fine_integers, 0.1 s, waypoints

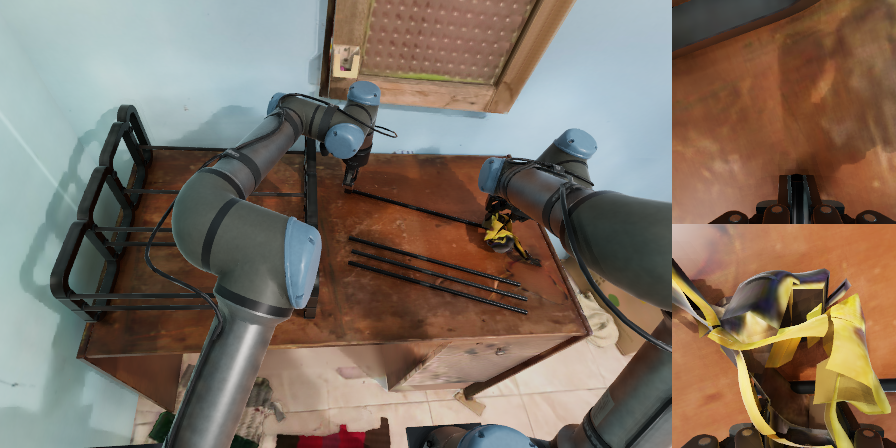R 569 -560 45, 5 11 -99, 30 95 12, 45. L 698 -162 16, -7 1 -100, 95 -32 -7, 11. Camera 4 8 856, 56 -12 -82, -7 -99 10
56860,-56024,4508,4755,30719,1819,4504,69799,-16164,1624,-25126,-18066,800,1055

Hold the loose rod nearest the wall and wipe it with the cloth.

56989,-55381,4311,4960,30741,1819,669,69772,-16203,1624,-25103,-18239,700,0
